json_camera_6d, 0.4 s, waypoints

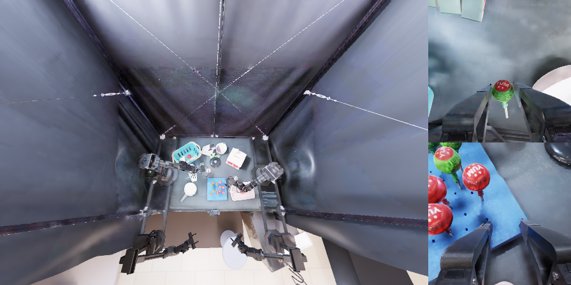R 106 376 1175, -74 -8 67, 43 -82 38, 31. L -204 310 1149, -8 47 88, 32 85 -42, 26. Camera 1246, 3 -44 -90
{"right": {"position": [0.106, 0.376, 1.175], "rotation": [-0.520, -0.569, -0.637, 0.434, -0.818, 0.377], "gripper": 0.031}, "left": {"position": [-0.204, 0.310, 1.149], "rotation": [0.944, -0.249, 0.216, 0.321, 0.848, -0.423], "gripper": 0.026}}

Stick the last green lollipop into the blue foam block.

{"right": {"position": [0.105, 0.379, 1.176], "rotation": [-0.525, -0.575, -0.628, 0.430, -0.815, 0.387], "gripper": 0.031}, "left": {"position": [-0.177, 0.310, 1.115], "rotation": [0.936, -0.351, -0.010, 0.279, 0.764, -0.582], "gripper": 0.008}}
